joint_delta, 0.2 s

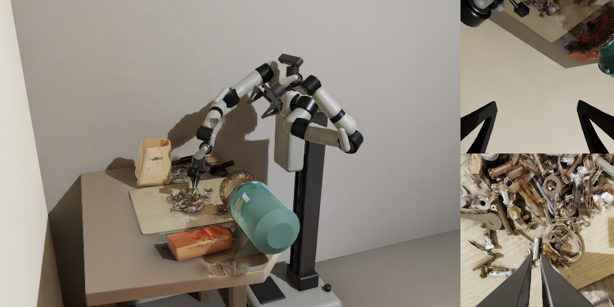R joints -64 -9 -77 -51 53 63 -9, 490 62 37, 16 2 -99, 86 -50 13, 10. L joints 43 70 126 -141 29 -37 -88, 279 255 419, 79 -1 -61, -32 84 -44, 89. Camera 918 1698 806, -32 -88 -34, -94 34 0

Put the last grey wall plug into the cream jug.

R513530512478522478521501
